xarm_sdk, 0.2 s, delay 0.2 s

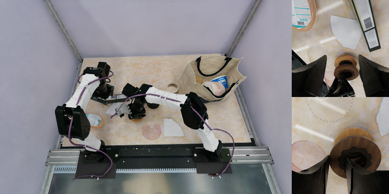R 212 100 74, -17 36 -92, 92 39 -2, 31. L 287 269 146, 9 21 -97, 95 -32 1, 64. Camera -172 16 942, 51 4 -86, 0 -100 -4
right.set_servo_cartesian([212.3, 99.9, 73.8, -178.5, -23.3, 112.1])
right.set_gripper_position(306)
left.set_servo_cartesian([287.2, 269.2, 146.3, 179.2, -13.3, 71.5])
left.set_gripper_position(621)

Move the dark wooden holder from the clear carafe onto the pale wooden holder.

right.set_servo_cartesian([214.9, 107.7, 65.2, -177.0, -22.9, 111.5])
right.set_gripper_position(0)
left.set_servo_cartesian([287.3, 269.0, 146.2, 179.2, -13.3, 71.5])
left.set_gripper_position(626)
